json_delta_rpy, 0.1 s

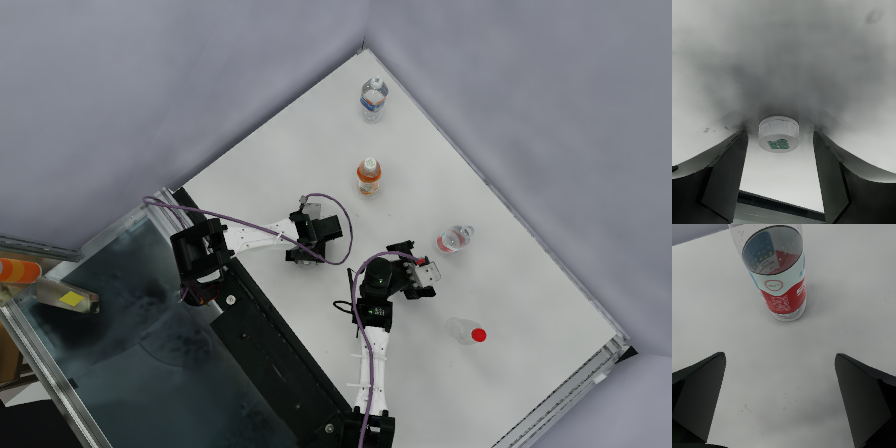R 453 -27 140, 92 -15 -37, -22 -96 -17, 92. L 236 176 13, -2 0 -100, 74 -67 -1, 55. Camera 223 27 1247, 11 14 -98, 77 -63 0

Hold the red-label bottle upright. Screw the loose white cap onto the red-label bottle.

{"right": {"position": {"x": 8.5, "y": 4.6, "z": -20.9}, "rotation": {"roll": -3.5, "pitch": -2.8, "yaw": -3.5}}}
